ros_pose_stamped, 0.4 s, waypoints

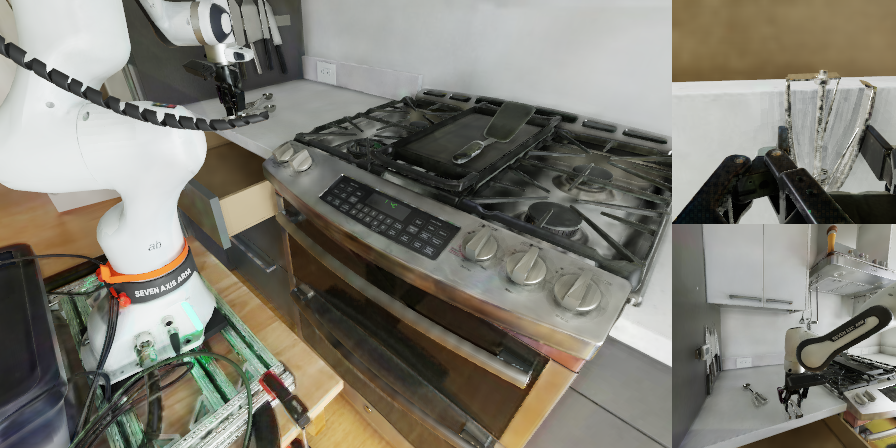R 432 492 31, 0 1 -100, 2 100 1, 56. Camera -56 -513 371, 55 60 -59, 73 -69 -2
pose: {position: {x: 0.4319, y: 0.4921, z: 0.0308}, orientation: {x: 0.012, y: 1.000, z: 0.004, w: 0.002}}
gripper: {position: 0.0556}

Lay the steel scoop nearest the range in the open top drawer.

pose: {position: {x: 0.4027, y: 0.4863, z: 0.0858}, orientation: {x: -0.171, y: 0.985, z: -0.022, w: 0.020}}
gripper: {position: 0.0158}
